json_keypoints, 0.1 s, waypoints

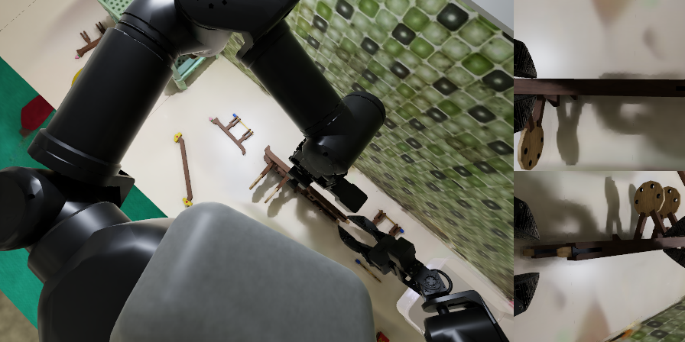R 311 -172 51, 7 73 -68, 100 -9 0, 33. L 307 22 105, -3 1 -100, -100 -1 3, 16. Camera 160 37 851, 11 10 -99, 67 -74 0
{"right": {"points": [302.7, -259.6, 133.3, 284.2, -169.7, 51.5, 337.3, -174.6, 51.4]}, "left": {"points": [310.0, 20.6, 224.6, 288.9, 21.6, 105.1, 324.7, 21.8, 104.1]}}

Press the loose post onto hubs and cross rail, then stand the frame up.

{"right": {"points": [287.5, -250.2, 140.2, 263.6, -147.9, 65.6, 354.9, -170.1, 65.0]}, "left": {"points": [315.5, 32.2, 258.7, 307.0, 23.6, 138.9, 327.0, 24.8, 139.1]}}
